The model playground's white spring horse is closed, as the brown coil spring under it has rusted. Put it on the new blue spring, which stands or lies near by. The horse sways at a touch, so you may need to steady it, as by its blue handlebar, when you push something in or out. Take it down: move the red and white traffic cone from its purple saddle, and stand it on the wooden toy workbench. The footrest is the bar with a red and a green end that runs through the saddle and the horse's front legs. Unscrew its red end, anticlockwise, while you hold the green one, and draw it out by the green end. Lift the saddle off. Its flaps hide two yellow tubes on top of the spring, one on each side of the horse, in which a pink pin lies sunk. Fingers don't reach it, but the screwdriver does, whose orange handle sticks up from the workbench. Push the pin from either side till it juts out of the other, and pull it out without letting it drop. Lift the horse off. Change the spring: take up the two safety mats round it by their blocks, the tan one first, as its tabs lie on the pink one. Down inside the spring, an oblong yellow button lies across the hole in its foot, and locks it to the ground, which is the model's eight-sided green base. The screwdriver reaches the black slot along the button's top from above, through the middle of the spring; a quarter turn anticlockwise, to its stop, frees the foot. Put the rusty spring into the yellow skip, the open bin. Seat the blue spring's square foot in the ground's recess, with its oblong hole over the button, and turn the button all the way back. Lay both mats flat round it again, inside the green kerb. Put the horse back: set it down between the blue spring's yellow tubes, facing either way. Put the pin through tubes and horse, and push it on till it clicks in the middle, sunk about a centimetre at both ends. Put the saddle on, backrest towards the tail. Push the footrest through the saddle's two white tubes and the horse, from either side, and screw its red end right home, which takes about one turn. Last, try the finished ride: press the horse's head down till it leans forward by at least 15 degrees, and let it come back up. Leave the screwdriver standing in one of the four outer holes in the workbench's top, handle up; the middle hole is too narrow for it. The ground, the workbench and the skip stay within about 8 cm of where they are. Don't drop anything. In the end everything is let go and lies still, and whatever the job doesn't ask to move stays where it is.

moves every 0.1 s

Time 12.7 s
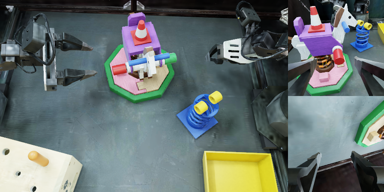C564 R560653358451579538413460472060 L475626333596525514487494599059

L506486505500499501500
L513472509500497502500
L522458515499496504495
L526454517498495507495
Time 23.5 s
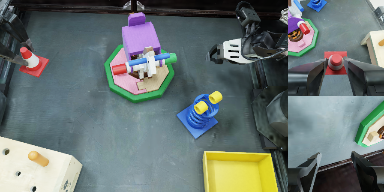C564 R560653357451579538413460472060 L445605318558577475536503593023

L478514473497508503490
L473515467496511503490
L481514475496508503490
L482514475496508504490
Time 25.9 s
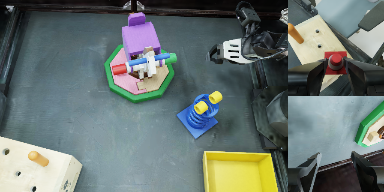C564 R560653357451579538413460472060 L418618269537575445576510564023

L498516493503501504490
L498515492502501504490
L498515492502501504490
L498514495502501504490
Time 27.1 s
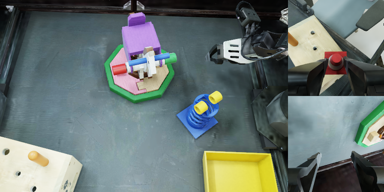C564 R560653357451579538413460472060 L417620266535576445577510563023

L499510500502500503490
L499510501502499503490
L499510501502499503490
L499510501502499503490
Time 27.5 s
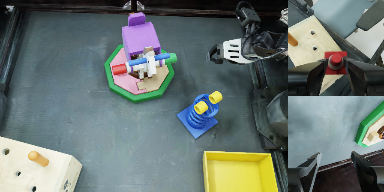C564 R560653357451579538413460472060 L417620266535576445577510563023

L499510500502500503490
L499510500502500503490
L499510501502499503490
L499510501502499503490
L499510500502500503490
L499510500502500503490
L499510500502499503490
L499510501502499503490
L499510500502500503490
L499510501502500503490
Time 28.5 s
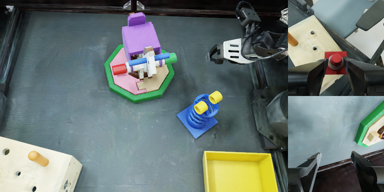C564 R560653357451579538413460472060 L417620266535576445577510563023

L499510501502499503490
L499510501502499503490
L499511501502499503490
L499510501502500503490
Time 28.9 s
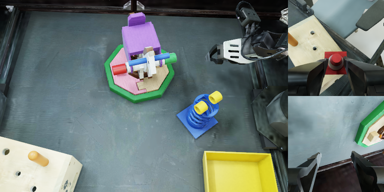C564 R560653357451579538413460472060 L417620266535576445577510563023

L499510501502499503490
L499514501502499503490
L499517501502499503490
L499517501502500503490
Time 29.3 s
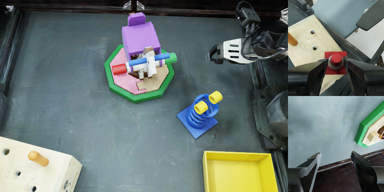C564 R560653357451579538413460472060 L417621266535575445577510563023

L498517501502500503490
L498518502502499503490
L499517502502499503490
L499517501502499503490
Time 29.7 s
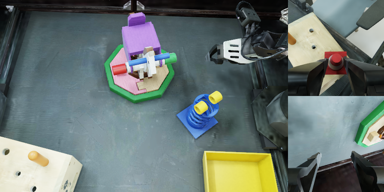C564 R560653357451579538413460472060 L417623266535575445577510563023

L499517501502499503490
L498518502503499503490
L498518502503500503490
L498519501502500503490
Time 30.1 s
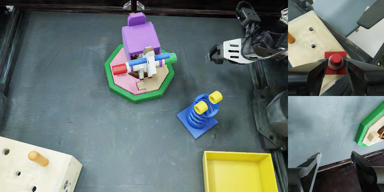C564 R560653357451579538413460472060 L417626266535575445577510563023

L498518501502499503490
L498518502502499503490
L498519502503499503490
L498518502503500503490
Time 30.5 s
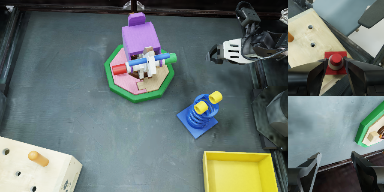C564 R560653357451579538413460472060 L417628266536575445577510563023

L498518501503500503490
L498519502503500503490
L498519502502499503490
L497519502502499503490
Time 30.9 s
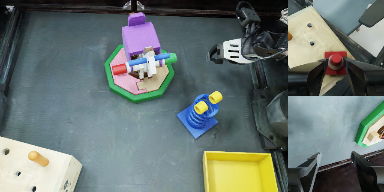C564 R560653357451579538413460472060 L417630266536575445577509563023

L497519502503500503490
L497518502503500503490
L497519502503500504490
L497519502503499504490
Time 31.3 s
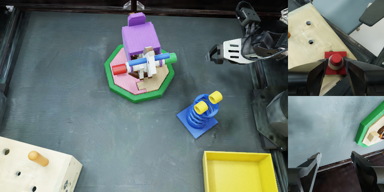C564 R560653357451579538413460472060 L417632266536575445577509563023

L497518502503499503490
L498515502502499503490
L500500500500500500490
L500500500
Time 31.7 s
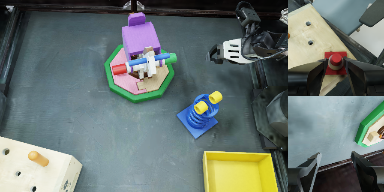C564 R560653357451579538413460472060 L417633266537575445577509563023

hold
L500503500
L500504499
L500504499
R496497499502494500500 L500504500501500501526
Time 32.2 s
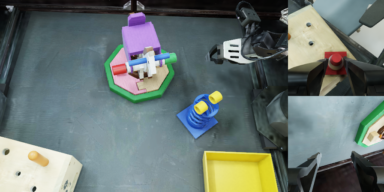C564 R560653357451579537413460470060 L417632266537574444578508563024

R491494497505488500500 L500504500500500501526
R487490497506484501500 L498490504500499501521
R485487498507483501500 L496476509
R488487500504489503500 L497478508
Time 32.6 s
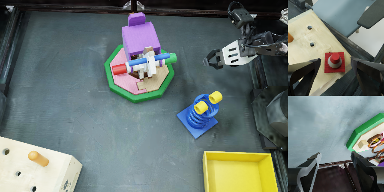C564 R556652355446578531421465449060 L416626267537573443578508562047

R487485501505489503500 L500477511499497498500
R485484500506486503500 L500474513497497494500
R482482499507483503495 L505474514494497487500
R482482499507482503495 L510479514493496483500
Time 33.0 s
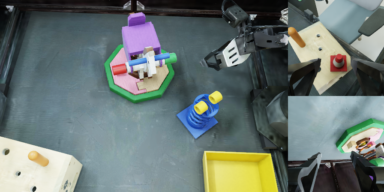C564 R552649354440576525433469433058 L416617271544567440578504563047

R482483499507482502500 L513486514493496481500
R483484499506482502500 L514492514495495482500
R482484498507481502500 L516493515496494482500
R482483498507481502500 L517494514497494482500
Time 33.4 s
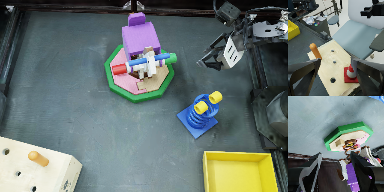C564 R546644351434573514455476414055 L420608276564544437574488567047

R482484498507481502500 L519495516499492481500
R483483498507481502500 L520495517500491481500
R483484498507481501495 L520497517503491482500
R483484498507481501495 L521498518505490482500
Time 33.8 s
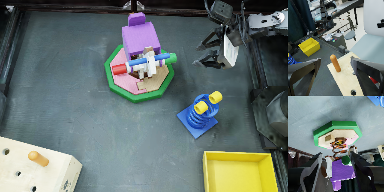C564 R540640349431573504479485403052 L427603281578524443562472573047

R483484498507480501500 L522500520507489483500
R483483498507480502500 L523502520508489483500
R483483498507480502500 L524504522510488485505
R483483498507480501500 L525507523512487486505
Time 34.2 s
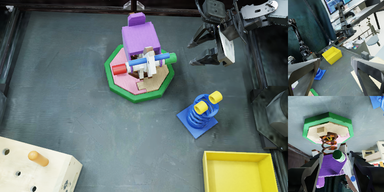C564 R535636348432573492505493400051 L434599288589507455542452577050

R484483497507480501500 L526511523514486489500
R484484498507481501500 L527514523515486491500
R486485497506484502500 L528517524516486494500
R487487497506486502500 L528519524516486496500
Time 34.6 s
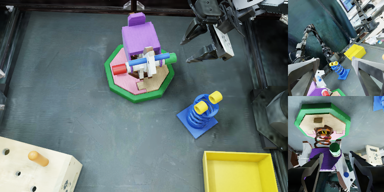C564 R531633347435574484524500403051 L441599295595498468523436573051

R491489498504491502500 L527521524517486498500
R494492499502496501500 L526521524517485498500
R497494500 L526522525516485500500
R497494500 L526524526514485501500
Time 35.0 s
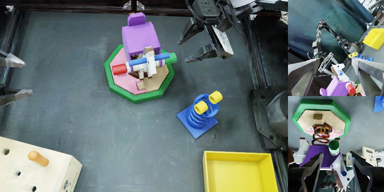C564 R530632346436575481532504405051 L451601304599494485503416554051

R497493500 L525527526513486503500
R497494500 L524527527515486503500
R497494500 L523529528517486503500
R496494500 L523529527518487504500
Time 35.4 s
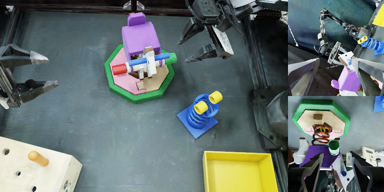C564 R530632346436575481532504405051 L459606311600495498496408538051

R496494500 L522530527519488505500
R497494500 L522530527519488505500
R497493501 L522532527519489505500
R497493501 L522533526519490505500
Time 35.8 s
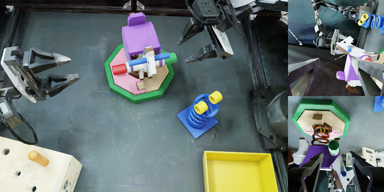C564 R530633346436575481532503405051 L469616320599497512496401510051

R497493501 L520536526518490506500
R497494501 L519537524517491506500
R497494501 L512528518511493505500
R497494501 L508526516509494504500
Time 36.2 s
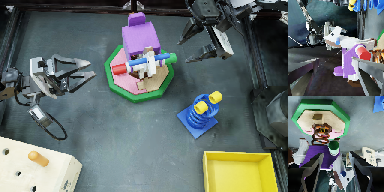C564 R530633346436575481532503405051 L476626327598499520501401490051

R496493501 L507525515509495504500
R497494501 L506525516509495504500
R497494501 L504522514507495504500
R498495500 L503519512505496503500
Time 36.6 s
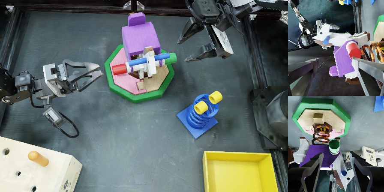C564 R529632346436575481532504405051 L479632330597499524504402479051

R498495500 L501516509503497503500
R498495500 L500513509503497502500
R498495500 L499513508502497502500
R498495500 L499512508502498502500
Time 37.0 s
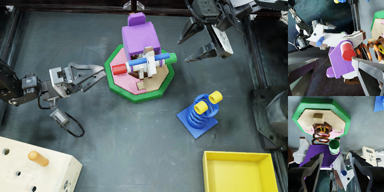C564 R529632346436575481532504405051 L481635332597499526506404474051

R498495500 L498512508502498502500
R498496500 L498512508502497502500
R499497500 L497510507501498502500
R499497500 L496507505
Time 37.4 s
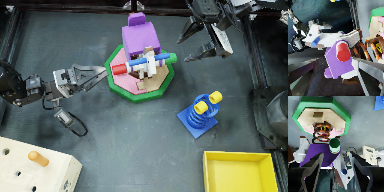C564 R529631346436574481532503405051 L482638333596499527507405471051

R500498500 L495505504
R499498500 L495505504
L495505504
L495505504
L495504504
L495504504
L495504503
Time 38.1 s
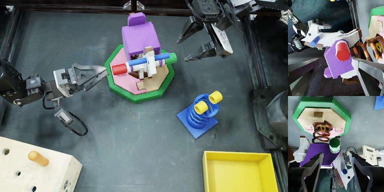C564 R529631346435574481532503405051 L482638333596499527507405471051

L495504503
L495504502
R498509497499500500500 L499509506
R496519495498500499500 L503513509498499503500
R498520495 L503511509498498502500
R496521495498500497500 L507508508498499502500
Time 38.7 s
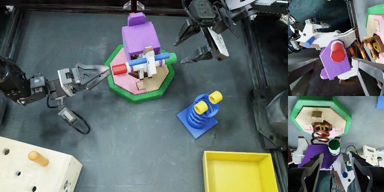C564 R527633346434573481531504405051 L483640335596500528508405471051

R494521496 L511505507
R495519495 L507504507
R496516496 L507504507
R497516497 L507504506
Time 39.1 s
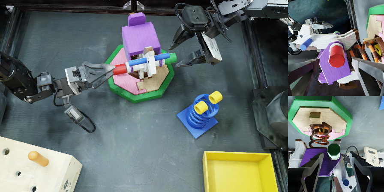C564 R524637345435573481531503405051 L488640337596501527509405471051

R497516496 L507503506
R498514496 L505504505
R500512497 L501504504
R502510498 L499503503
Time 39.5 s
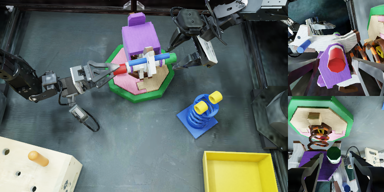C564 R522640345435573481531503405051 L490640337596501527509405472051

R502506499499500499500 L499503502
R500503500500499500500 L500503501499499500500
R499501501 L501503499
R498501501 L501503498
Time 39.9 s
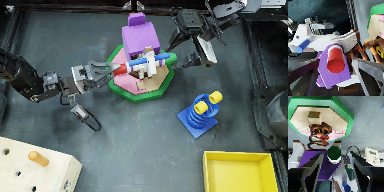C564 R522639345434573481531503405051 L491640338596500528509404472051

R499501501 L500502497
R500503500 L499502497
R500503500 L498503498
R501503500 L498503498
R501503500 L498503498
R501503499 L498502498
R501503500 L498503498
R501503499 L498502499
R501503499 L498503499
R501503499 L498503499
R501503500 L498503499
R501503499 L498502499
R501503500 L498502499
R501503500 L498502499
R501503500 L498502499
R501503500 L498503499
R501503500 L498502499
R501503500 L498502499
R501503500 L498502499
R501503500 L498502499
R500503500 L498502499
R501503500 L498502499
R501502500 L498502499
R501502500 L498502499
R501502500 L498502499
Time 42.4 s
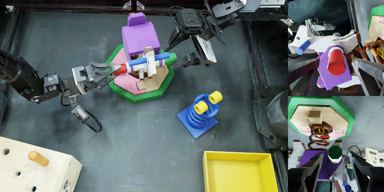C564 R521639345435573481532504405051 L491640337596500528508404472051

R500502500 L499501500
R501502501
R501502500500500499460
R500502500500500500460
R500502500500500500463
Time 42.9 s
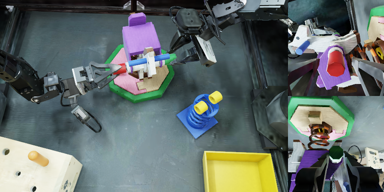C564 R521639345435573481532503405026 L491641337596501528509404472051

R500502500500500500475
R501502500500500499475
R501503499500500499475
R501502499
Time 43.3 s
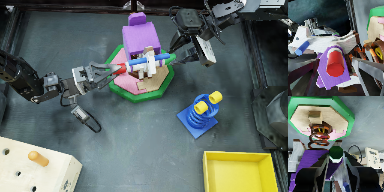C564 R521639345435573481532504405026 L491641337596501528509404472051

R501502500
R501502500
R501502500
R501502500
R501502500
R501502500
R501502500
R501502500
R501502500
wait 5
L500500500501500499460
L500501500501500499460
